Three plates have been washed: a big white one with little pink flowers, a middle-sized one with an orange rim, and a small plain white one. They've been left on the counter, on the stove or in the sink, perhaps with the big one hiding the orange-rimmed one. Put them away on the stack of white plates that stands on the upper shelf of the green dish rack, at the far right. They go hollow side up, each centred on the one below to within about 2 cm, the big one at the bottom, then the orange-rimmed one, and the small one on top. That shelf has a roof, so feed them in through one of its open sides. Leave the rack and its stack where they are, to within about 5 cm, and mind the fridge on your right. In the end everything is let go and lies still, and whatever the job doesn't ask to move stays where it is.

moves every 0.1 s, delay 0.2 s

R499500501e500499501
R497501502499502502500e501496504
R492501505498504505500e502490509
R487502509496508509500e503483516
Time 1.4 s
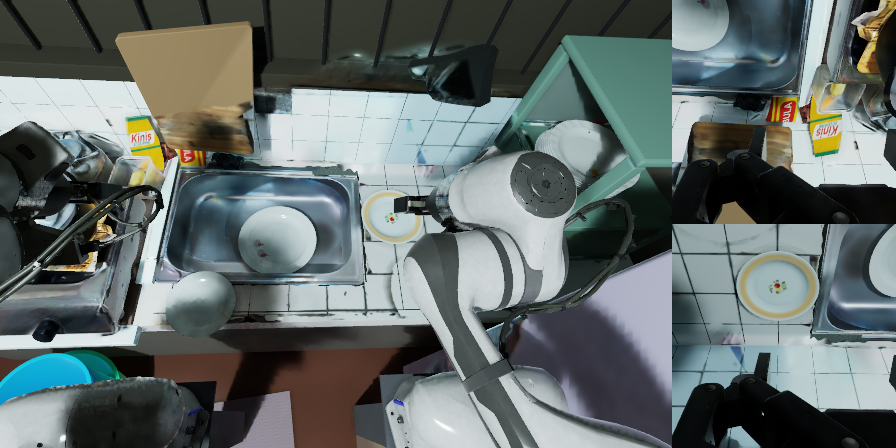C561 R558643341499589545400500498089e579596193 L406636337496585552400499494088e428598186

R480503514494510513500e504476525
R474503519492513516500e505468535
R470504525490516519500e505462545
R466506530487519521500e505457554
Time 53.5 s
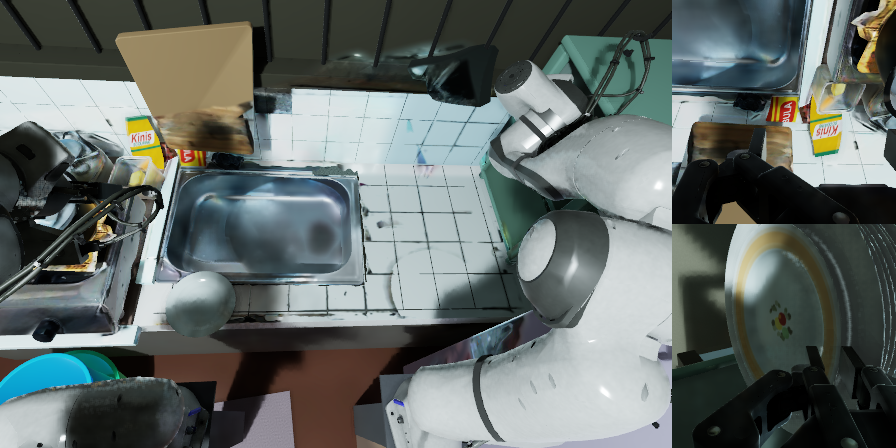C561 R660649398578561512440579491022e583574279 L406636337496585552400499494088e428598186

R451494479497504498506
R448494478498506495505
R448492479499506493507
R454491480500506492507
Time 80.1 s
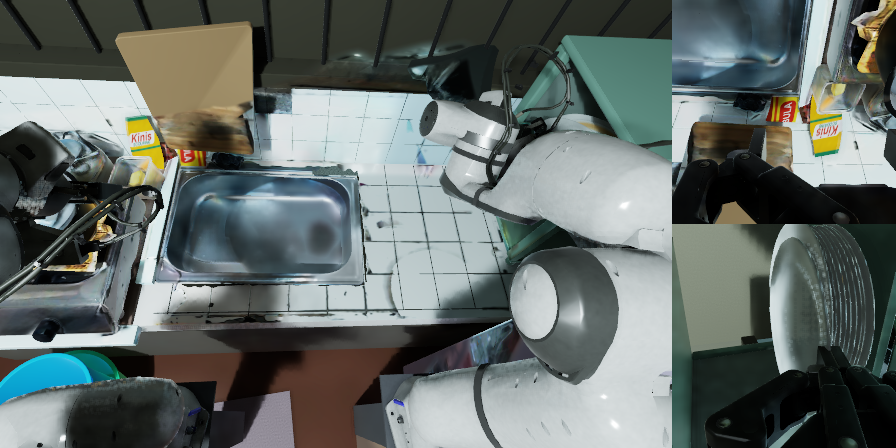C561 R644645391594532514468595497004e578572273 L406636337496585552400499494088e428598186

R547503519
R542503519500501501496
R535502518
R529505517500500502496
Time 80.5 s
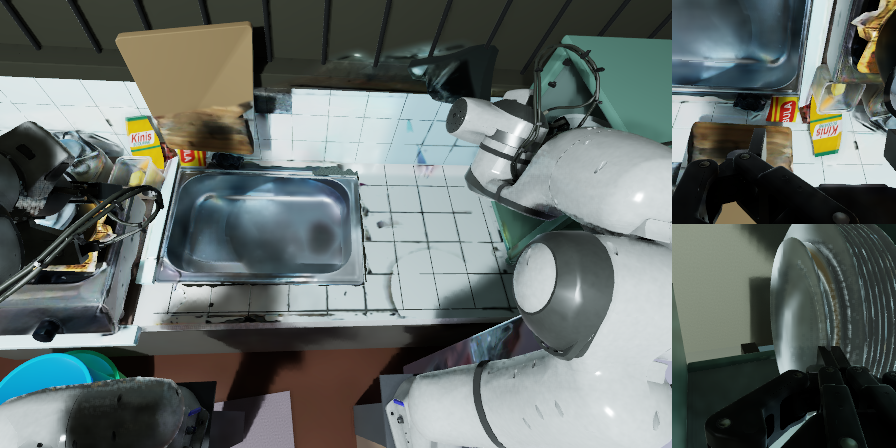C561 R657645393593533514467594497004e580573276 L406636337496585552400499494088e428598186

R523507516
R520508514500500502496
R518508513
R513506512
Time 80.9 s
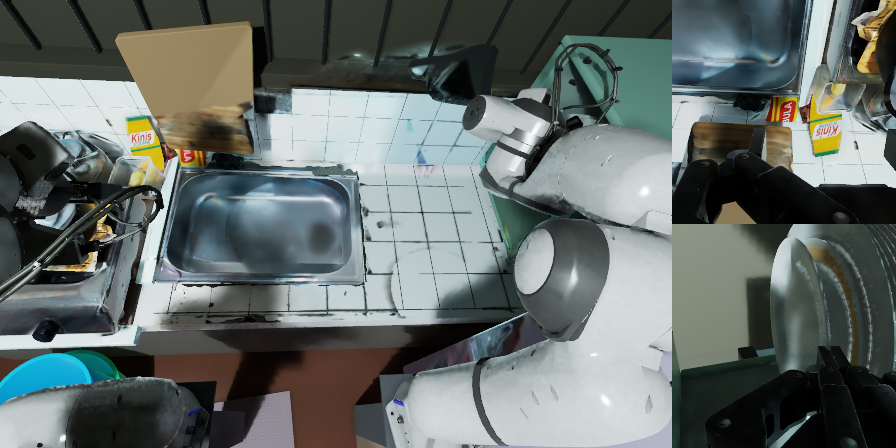C561 R664647394592535514465593497004e582574278 L406636337496585552400499494088e428598186

R510507511500501501496
R508508511
R508510511
R508510510
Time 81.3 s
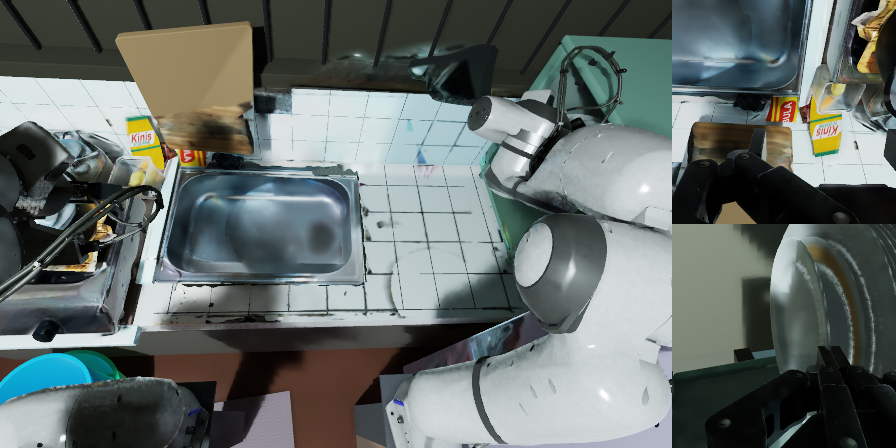C561 R665648395592536514464593496004e582574279 L406636337496585552400499494088e428598186

R508510510
R507507510
R507505510
R506503510
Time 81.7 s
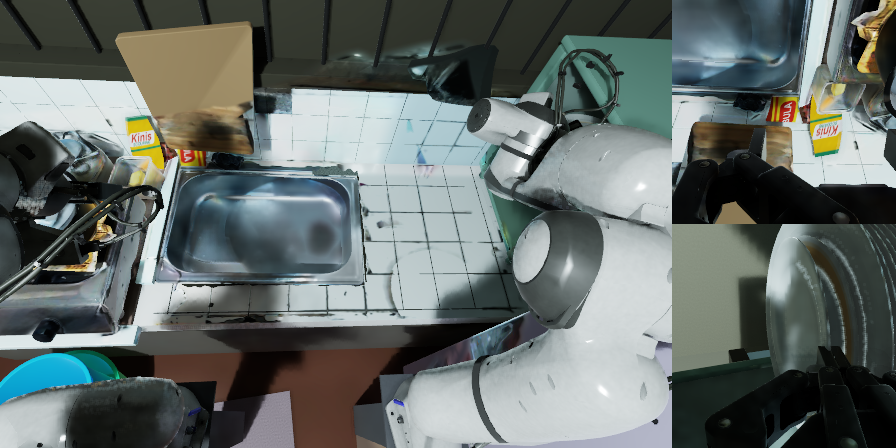C561 R666650395592537514464593495004e582575281 L406636337496585552400499494088e428598186

R506502510
R506502509
R504503507
R501503504
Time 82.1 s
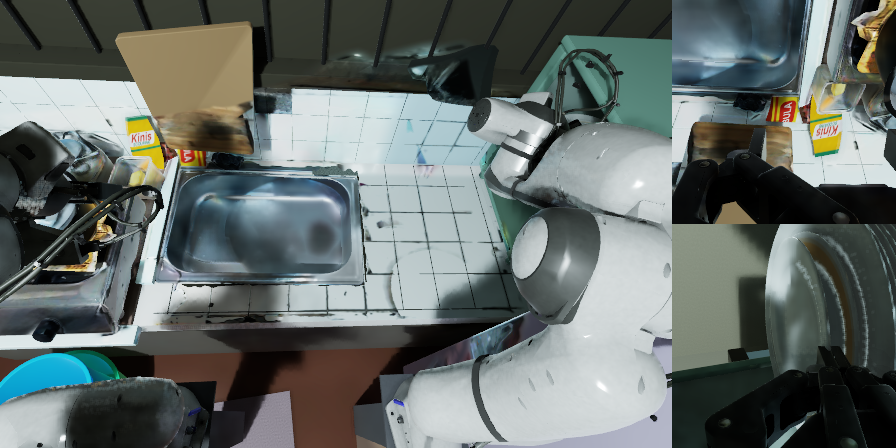C561 R667651396592537514464593495004e583575282 L406636337496585552400499494088e428598186

R499502501
R498501499
R499501498
R499501498
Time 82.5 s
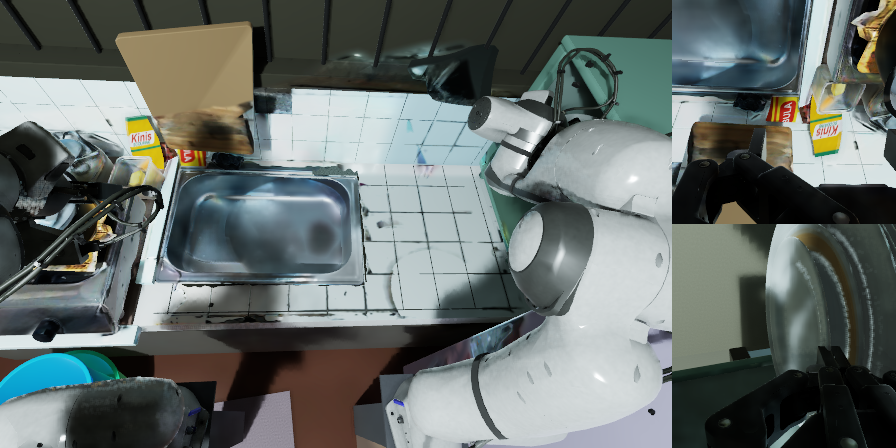C561 R668651398592536514464593497004e583576284 L406636337496585552400499494088e428598186

R499501498
R499501498
R499501498
R499501498
R499501498
R499501498
R499501498
R499501498
R499501498
R499501498
R499501498
R499501498
R499501498
R499501498
R499500498499500504514
R500500498499500507500
R501497499498500514511
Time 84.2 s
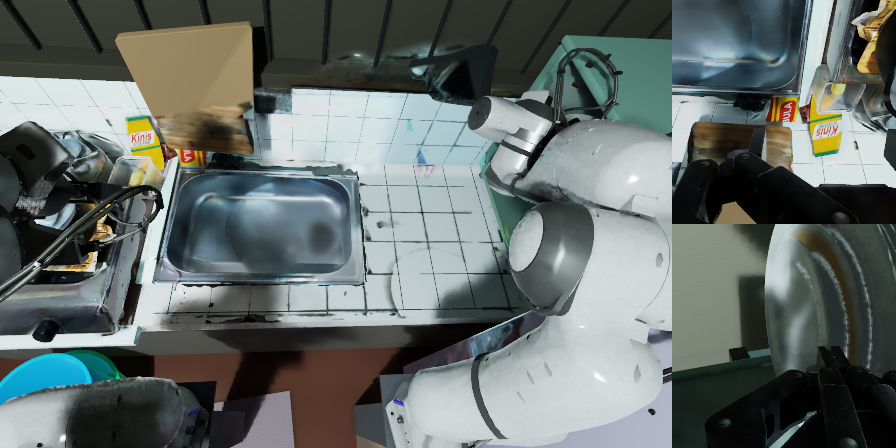C561 R667651398592537513463593497005e583576284 L406636337496585552400499494088e428598186

R500500499497499519500
R497501501497498521504
R495498503498497520506
R485497503499497516500
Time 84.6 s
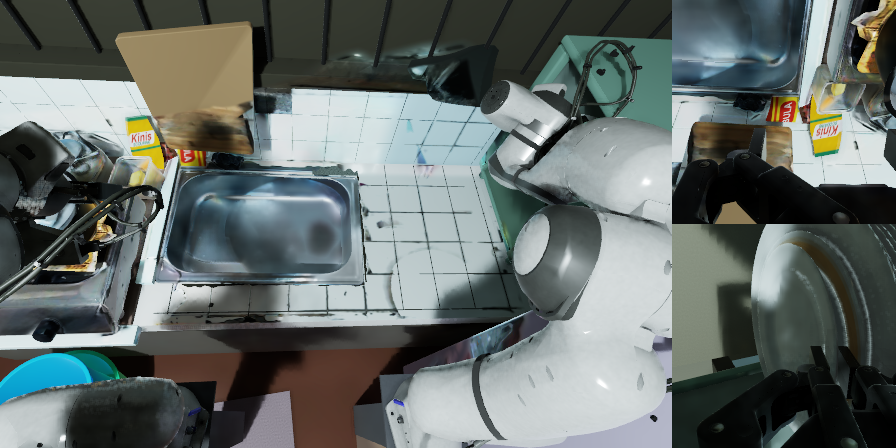C561 R667651396585552510449586496017e584575282 L406636337496585552400499494088e428598186

R500500500500500500500
R500500500500500500500
R504502500
R504501501
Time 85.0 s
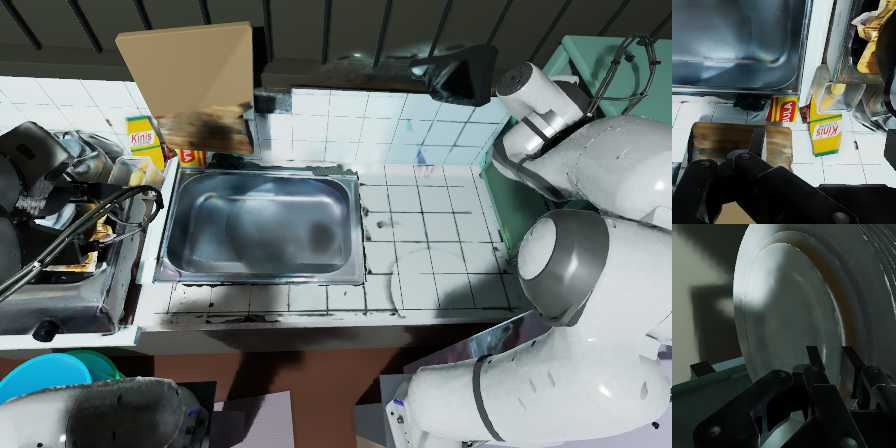C561 R665650396581558509442582496022e584575280 L406636337496585552400499494088e428598186

R504501501
R503499500499499497500
R501497500499499496500
R493493499498499496500
R486489499498499495500
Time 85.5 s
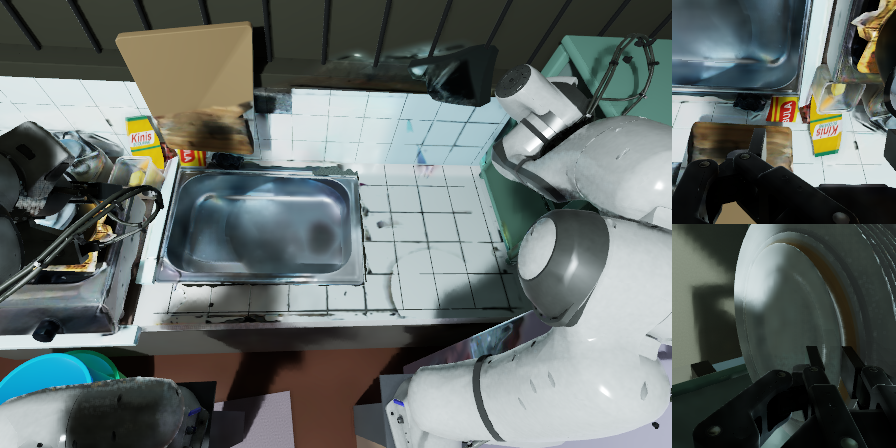C561 R666650396582557510443582495022e584575280 L406636337496585552400499494088e428598186

R472486497499500494500
R460483495500501494500
R463483494500501494500
R461481492501501495506
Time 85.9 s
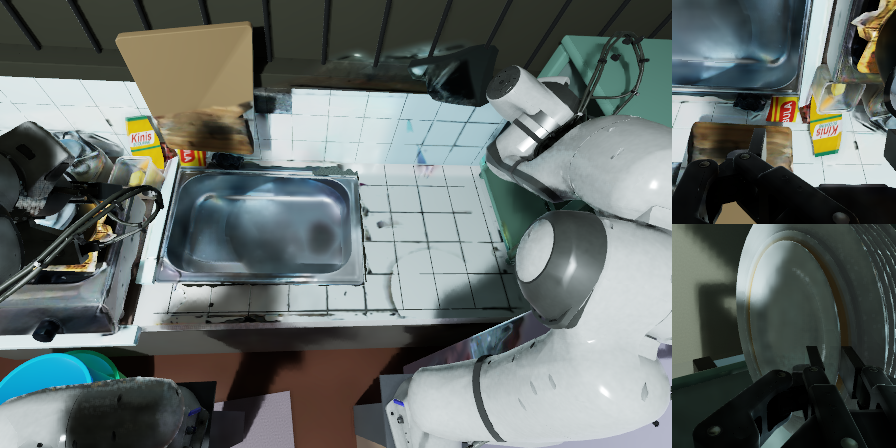C561 R662650396583555509446584493022e583575280 L406636337496585552400499494088e428598186

R461482490501502495506
R458482490501502495505
R455483490501503495507
R457484491501502495507
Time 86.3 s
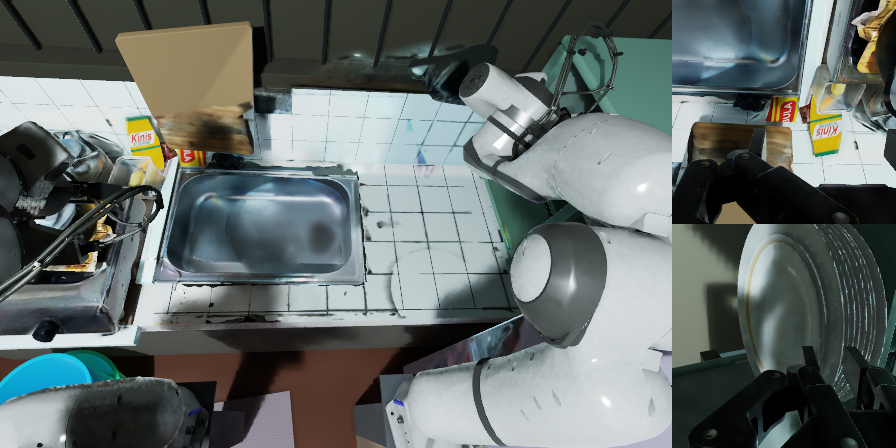C561 R650647395586551508449586494028e580574277 L406636337496585552400499494088e428598186

R462486491501502496507
R469489491501502497500
R476490492501503498500
R480491492
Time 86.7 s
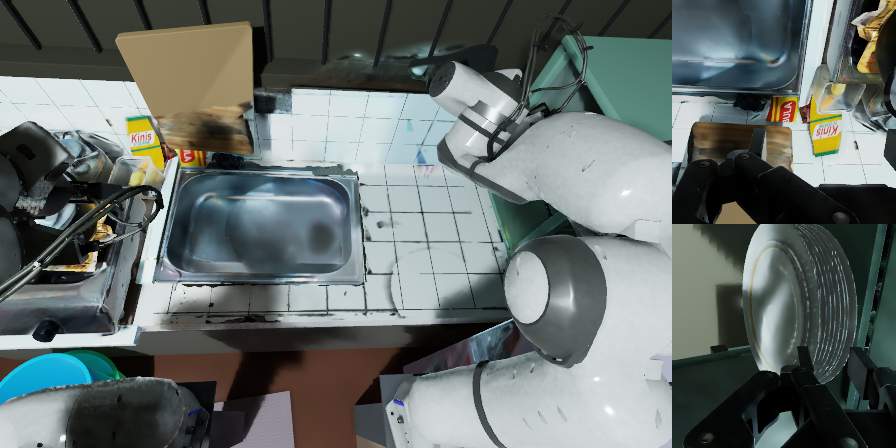C561 R637644393588547507453588495035e577573276 L406636337496585552400499494088e428598186

R483492493
R485493494
R487493494
R487493494501502500500
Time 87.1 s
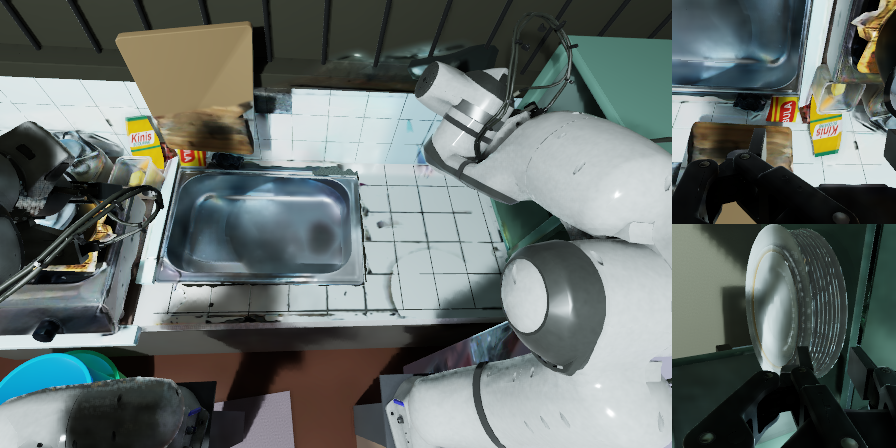C561 R631642392589545506455589496035e576573275 L406636337496585552400499494088e428598186

R487493495
R487494495
R490494495
R493495495
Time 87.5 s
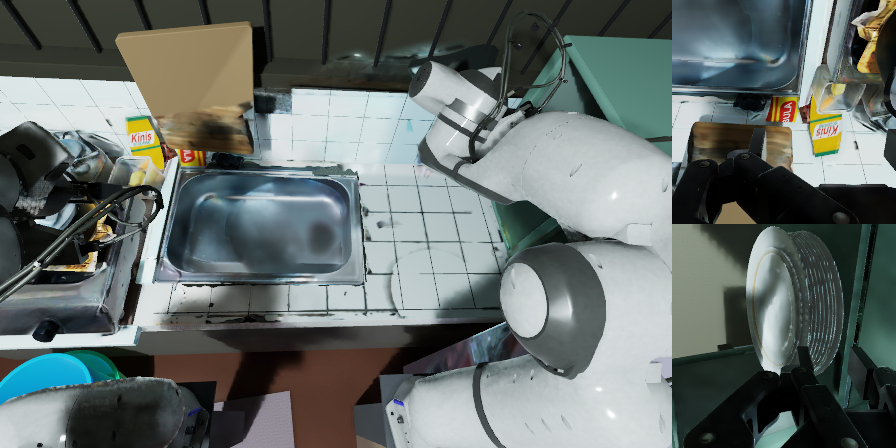C561 R628642392590544506456590496035e575573275 L406636337496585552400499494088e428598186

R495495496
R496495496
R496495496
R496495496
R497495497
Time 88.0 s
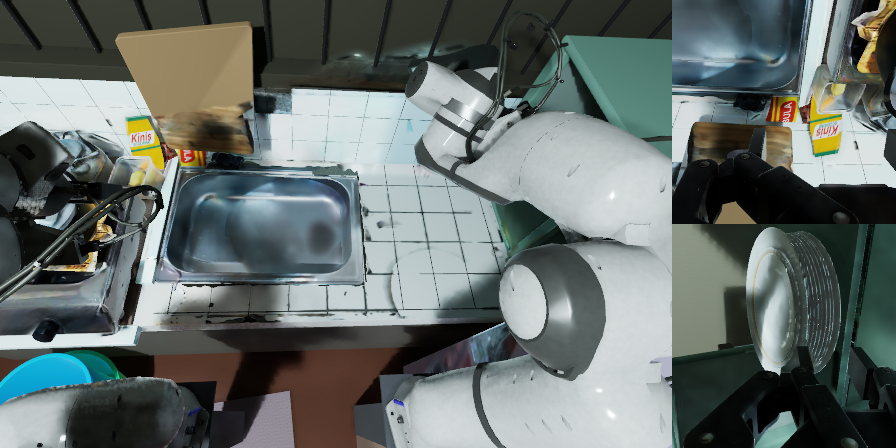C561 R627641392590544505456590496035e575573274 L406636337496585552400499494088e428598186

R498496498
R499498499
hold
hold
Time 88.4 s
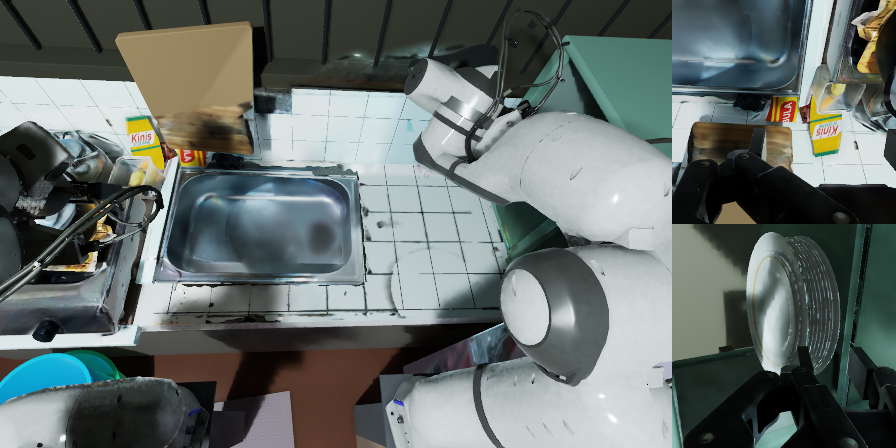C561 R626640391589545505455589497035e575572274 L406636337496585552400499494088e428598186

R502501501
R502501501
hold
hold
hold
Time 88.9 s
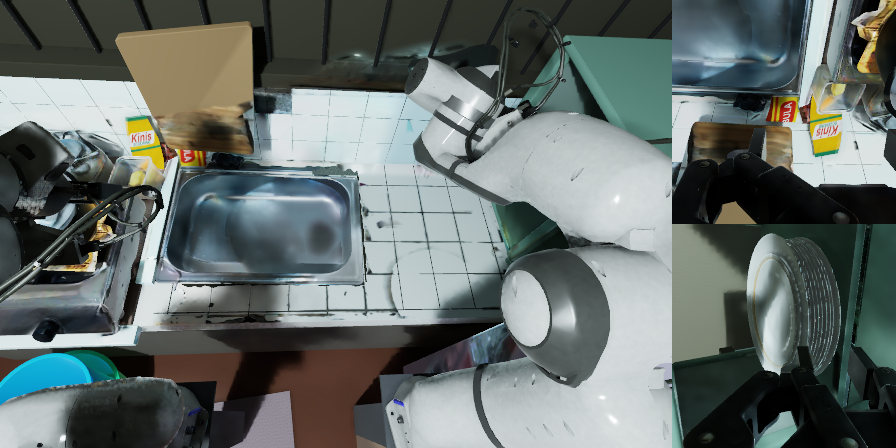C561 R626640390589545504455589498035e575572273 L406636337496585552400499494088e428598186

R500501502
hold
hold
hold
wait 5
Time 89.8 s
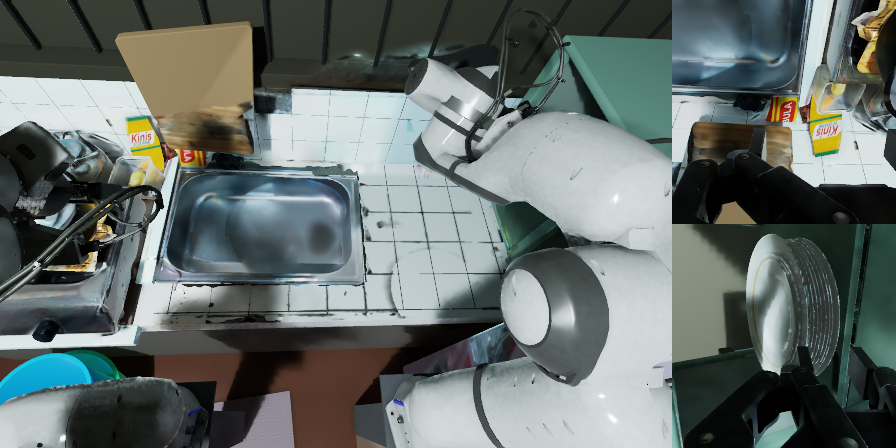C561 R626640390589545504455589497035e575572274 L406636337496585552400499494088e428598186

hold
hold
hold
hold
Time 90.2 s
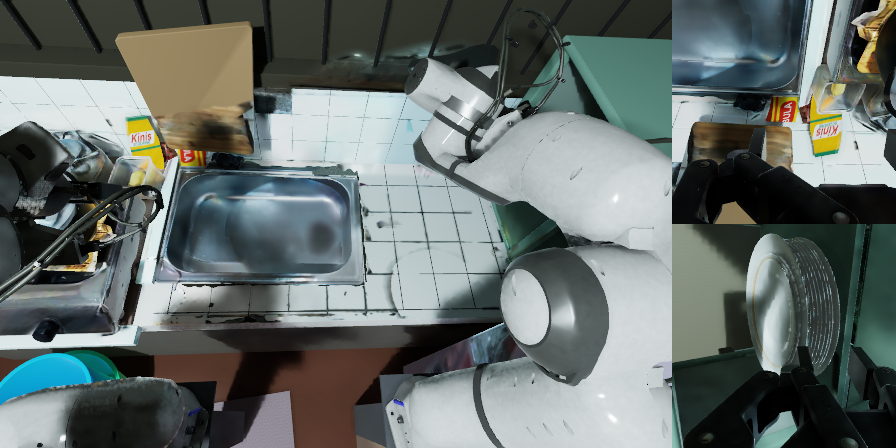C561 R626640390589545504455589498035e575572274 L406636337496585552400499494088e428598186

hold
hold
hold
hold
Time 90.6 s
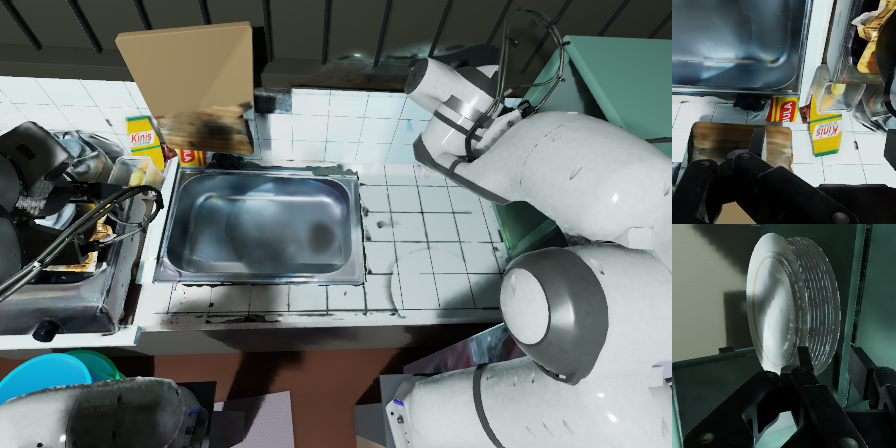C561 R626640391589545504455589497035e575572274 L406636337496585552400499494088e428598186

hold
hold
hold
hold
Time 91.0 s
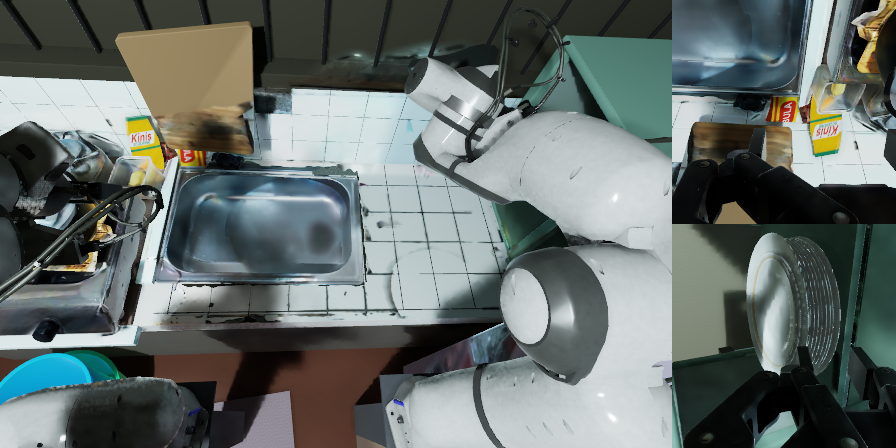C561 R626640391589545504455589497035e575572274 L406636337496585552400499494088e428598186

done
